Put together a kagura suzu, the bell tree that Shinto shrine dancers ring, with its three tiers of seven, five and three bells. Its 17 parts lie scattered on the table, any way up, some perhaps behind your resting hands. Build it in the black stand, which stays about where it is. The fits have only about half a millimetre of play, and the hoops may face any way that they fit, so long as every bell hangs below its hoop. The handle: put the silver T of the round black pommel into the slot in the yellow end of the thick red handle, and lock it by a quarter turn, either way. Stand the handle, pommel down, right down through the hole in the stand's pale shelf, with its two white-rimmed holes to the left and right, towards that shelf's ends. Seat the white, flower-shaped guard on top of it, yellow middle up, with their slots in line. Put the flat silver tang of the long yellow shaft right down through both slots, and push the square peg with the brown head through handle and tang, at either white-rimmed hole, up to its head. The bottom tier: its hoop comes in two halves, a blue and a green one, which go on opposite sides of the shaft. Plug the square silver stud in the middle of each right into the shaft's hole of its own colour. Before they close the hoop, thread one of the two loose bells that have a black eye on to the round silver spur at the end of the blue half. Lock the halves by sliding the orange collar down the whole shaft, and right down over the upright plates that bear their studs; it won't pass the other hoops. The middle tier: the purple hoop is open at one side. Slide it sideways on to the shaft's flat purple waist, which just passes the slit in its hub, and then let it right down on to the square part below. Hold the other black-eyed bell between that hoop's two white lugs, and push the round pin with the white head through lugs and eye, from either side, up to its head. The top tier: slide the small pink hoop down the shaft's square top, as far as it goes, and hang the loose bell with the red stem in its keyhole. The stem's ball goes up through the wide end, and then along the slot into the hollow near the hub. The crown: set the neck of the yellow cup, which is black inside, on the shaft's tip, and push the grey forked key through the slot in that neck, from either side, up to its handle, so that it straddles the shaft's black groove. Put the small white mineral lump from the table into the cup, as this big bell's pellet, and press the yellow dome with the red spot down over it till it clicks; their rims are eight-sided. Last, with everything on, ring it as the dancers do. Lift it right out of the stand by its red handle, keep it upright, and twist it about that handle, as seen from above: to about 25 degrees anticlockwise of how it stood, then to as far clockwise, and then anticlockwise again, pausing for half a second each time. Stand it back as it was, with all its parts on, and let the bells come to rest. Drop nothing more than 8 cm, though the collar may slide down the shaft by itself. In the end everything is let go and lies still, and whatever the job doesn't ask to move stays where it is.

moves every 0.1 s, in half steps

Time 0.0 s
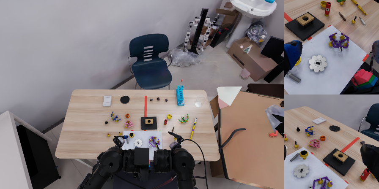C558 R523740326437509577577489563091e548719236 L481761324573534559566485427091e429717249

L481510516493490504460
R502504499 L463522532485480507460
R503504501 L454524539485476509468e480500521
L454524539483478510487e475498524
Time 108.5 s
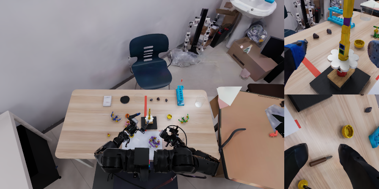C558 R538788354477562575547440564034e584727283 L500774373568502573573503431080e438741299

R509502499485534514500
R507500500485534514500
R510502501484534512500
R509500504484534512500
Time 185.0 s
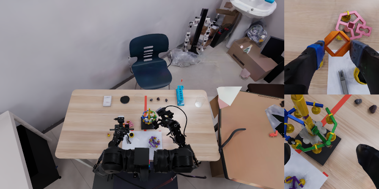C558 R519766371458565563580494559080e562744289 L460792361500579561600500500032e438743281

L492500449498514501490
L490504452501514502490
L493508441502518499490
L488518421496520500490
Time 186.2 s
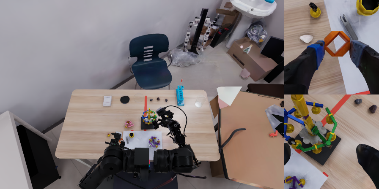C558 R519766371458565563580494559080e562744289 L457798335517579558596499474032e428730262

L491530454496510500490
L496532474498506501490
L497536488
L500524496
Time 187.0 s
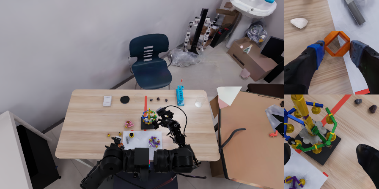C558 R519766371458565563580494559080e562744289 L455806330518580557596499471032e430731262

L500518500
L500512500
L499512498
L499514498
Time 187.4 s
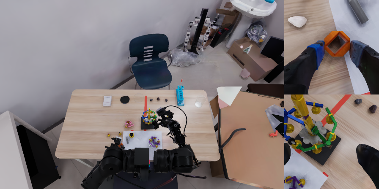C558 R519766371458565563580494559080e562744289 L455809330518580557596499471032e431732263

L499512498
L500506500500500500515
L500502500500502500515
L502502499500502500514
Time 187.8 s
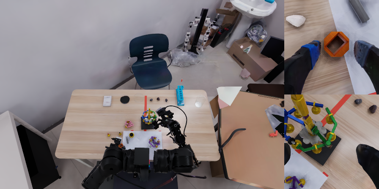C558 R519766371458565563580494559080e562744289 L455810330518580557596499471045e431733263

hold
hold
hold
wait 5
L493480485
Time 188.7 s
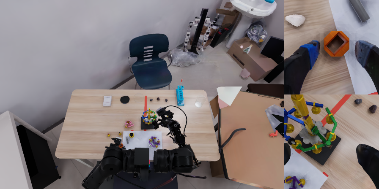C558 R519766371458565563580494559080e562744289 L455810330519580557595499470046e431732262

L485458472
L485456467511498498510
L491462473523498496510
L495476475525498492506
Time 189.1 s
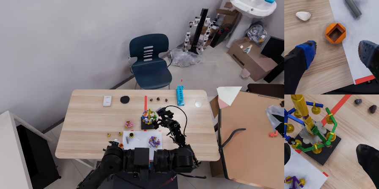C558 R519766371458565563580494559080e562744289 L454802326521573565595500470055e428725257

L494486478524498493500
L492496484512498497500
L493502485503498501500
L497498495504500500500
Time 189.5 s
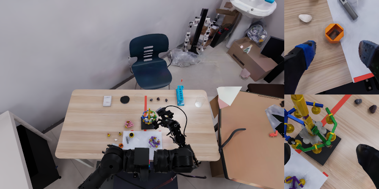C558 R519766371458565563580494559080e562744289 L453800324522565572595501470056e429724254

L497500495
L497496488511500496500
L500490484524500493500
L498498480519498496500
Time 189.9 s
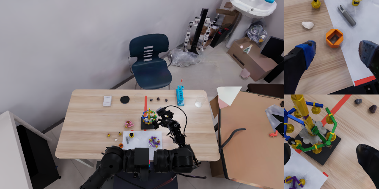C558 R519766371458565563580494559080e562744289 L453798323524555580595502470056e430724253

L497504488512498497500
L499502494505498497500
L497504495
L501504502502500499500
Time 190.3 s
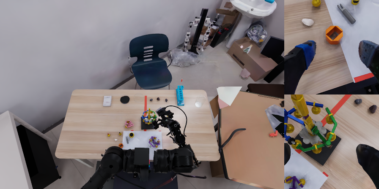C558 R519766371458565563580494559080e562744289 L453799322524552582596501471056e432725253

L500506504
L501510506
L503512505
L504514507
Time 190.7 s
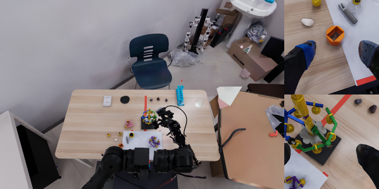C558 R519766371458565563580494559080e562744289 L453801323524552582596502471056e432727254

L504514507
L502514508
L502510503
L501504502
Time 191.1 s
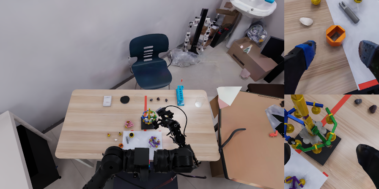C558 R519766371458565563580494559080e562744289 L453803324524552582596502471056e433729255

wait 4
L503502501
L502502503
L501504502
L501510506
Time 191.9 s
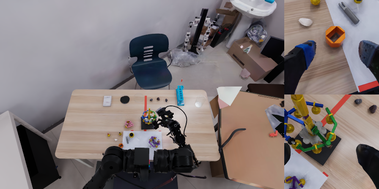C558 R519766371458565563580494559080e562744289 L453804325524551582596501471056e434730256

L503514510
L506518517
L507520519
L506518517
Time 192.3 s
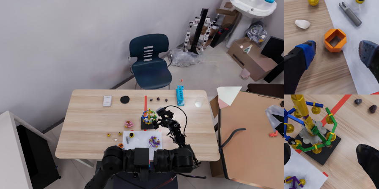C558 R519766371458565563580494559080e562744289 L455807328525551583596501471056e435733258

L502510511
L502508508
L502510508
L504510511
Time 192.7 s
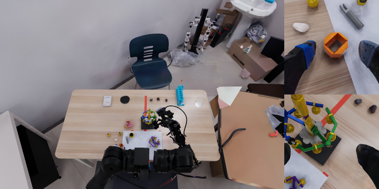C558 R519766371458565563580494559080e562744289 L455808330525551583596501471056e436735260

L503510512
L504510511
L501508506
L501506502498498501460
